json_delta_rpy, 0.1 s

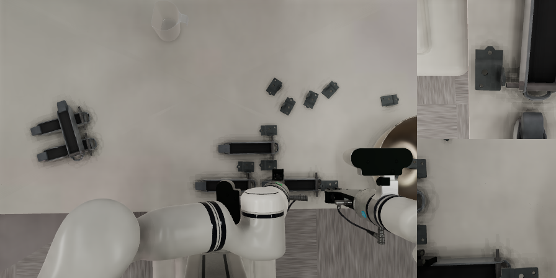R 188 -268 63, 0 0 -100, 0 -100 0, 14. L 200 -155 23, 1 -32 -95, 100 1 0, 30. Camera 295 20 720, 3 0 -100, -2 -100 0

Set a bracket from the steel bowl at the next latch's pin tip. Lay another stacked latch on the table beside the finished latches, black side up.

{"right": {"grip": 0.10}, "left": {"position": {"x": 0.8, "y": 0.0, "z": 0.0}, "rotation": {"roll": 0.1, "pitch": 0.1, "yaw": 0.1}, "grip": 0.00}}
